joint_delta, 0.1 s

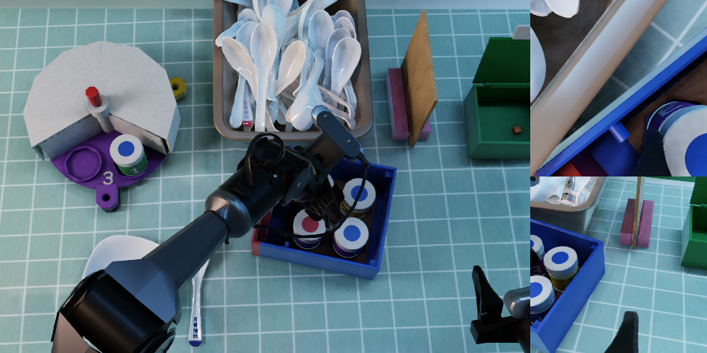R joints 11 33 -16 -2 16 2, 226 -254 191, 87 16 -48, 18 -98 1, 69. L joints -40 122 -94 -6 44 16, 382 -39 61, 23 -29 -93, -79 -62 0, 47. Camera 53 40 1034, 33 0 -94, -1 -100 0

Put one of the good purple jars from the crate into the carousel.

R500500500500500500501 L500475461506564491455
